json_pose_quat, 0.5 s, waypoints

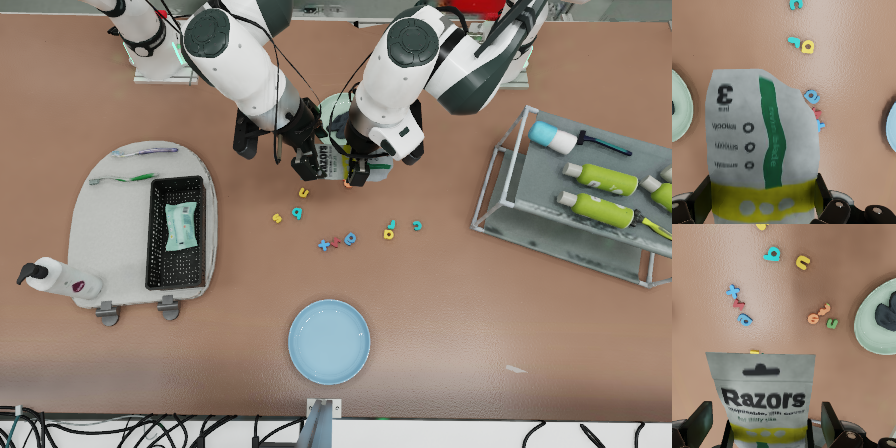R 485 -2 307, 1 40 -92, -100 2 0, 89. L 488 55 281, 0 -17 -99, 100 -1 0, 79. Camera 882 21 1035, -33 0 -95, 0 100 1
{"right": {"position": [0.485, -0.002, 0.307], "rotation": [0.145, -0.685, 0.700, 0.141], "gripper": 0.089}, "left": {"position": [0.488, 0.055, 0.281], "rotation": [0.059, 0.707, 0.702, -0.061], "gripper": 0.079}}

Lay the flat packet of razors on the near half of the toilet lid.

{"right": {"position": [0.486, 0.009, 0.283], "rotation": [0.147, -0.691, 0.693, 0.143]}, "left": {"position": [0.489, 0.054, 0.281], "rotation": [0.060, 0.707, 0.702, -0.062], "gripper": 0.039}}
